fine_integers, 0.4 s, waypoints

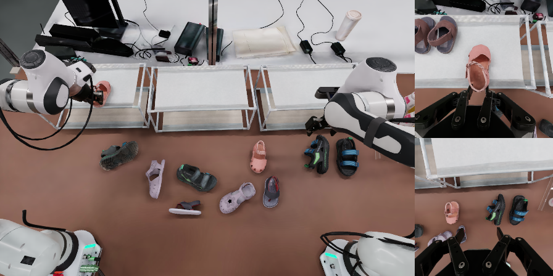R 426 -412 248, -1 0 -100, 3 -100 0, 85. L 569 507 227, 29 1 -96, 4 -100 1, 33. Camera 6 6 1012, 46 2 -89, 3 -100 0
42616,-41207,24841,31391,530,-110,8525,56859,50693,22665,31060,637,4655,3328

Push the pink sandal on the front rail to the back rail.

42620,-41179,24856,31397,538,-108,8485,64982,50994,21789,31062,260,4889,3356
